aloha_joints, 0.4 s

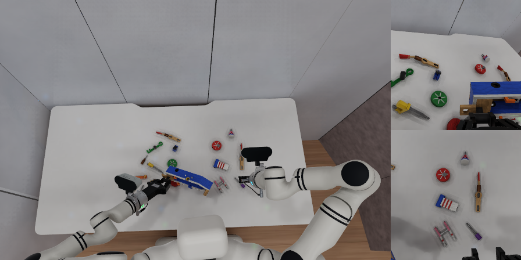R joints 86 48 6 125 78 -47 -88, 280 -184 205, 19 4 -98, 5 -100 -3, 30. L joints -1 -72 -41 -116 -29 15 136, 291 136 138, 52 -55 -65, -38 -84 39, 24. Camera 68 22 1350, 34 -1 -94, -3 -100 0
[-0.009, -1.251, -0.724, -2.019, -0.514, 0.269, 2.378, 0.38, 1.495, 0.845, 0.110, 2.187, 1.361, -0.817, -1.533, 0.49]

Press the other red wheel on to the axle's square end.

[0.427, -1.576, -0.815, -1.859, 0.010, 0.001, 2.746, 0.11, 1.495, 0.845, 0.110, 2.187, 1.361, -0.817, -1.533, 0.48]
